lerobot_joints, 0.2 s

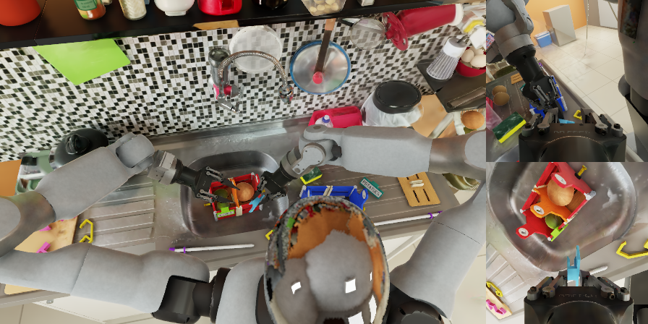R joints -125 -67 90 109 -137 -9 45, 323 90 246, -19 47 -86, -43 -83 -36, 19. L joints 61 31 -7 -120 -73 -28 58, 287 153 342, -3 -87 -49, -95 17 -26, 39. Camera -108 80 1127, 54 7 -84, 12 -99 0
{"right_j1.pos": -125.4, "right_j2.pos": -67.1, "right_j3.pos": 89.6, "right_j4.pos": 108.8, "right_j5.pos": -136.9, "right_j6.pos": -8.8, "right_j7.pos": 45.3, "right_grip.pos": 19, "left_j1.pos": 60.7, "left_j2.pos": 31.0, "left_j3.pos": -7.4, "left_j4.pos": -120.2, "left_j5.pos": -73.1, "left_j6.pos": -28.3, "left_j7.pos": 58.5, "left_grip.pos": 38}

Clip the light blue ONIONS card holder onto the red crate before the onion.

{"right_j1.pos": -132.0, "right_j2.pos": -72.3, "right_j3.pos": 85.0, "right_j4.pos": 102.1, "right_j5.pos": -127.0, "right_j6.pos": 1.3, "right_j7.pos": 41.5, "right_grip.pos": 7, "left_j1.pos": 60.5, "left_j2.pos": 30.7, "left_j3.pos": -7.2, "left_j4.pos": -120.1, "left_j5.pos": -73.0, "left_j6.pos": -28.1, "left_j7.pos": 58.5, "left_grip.pos": 38}
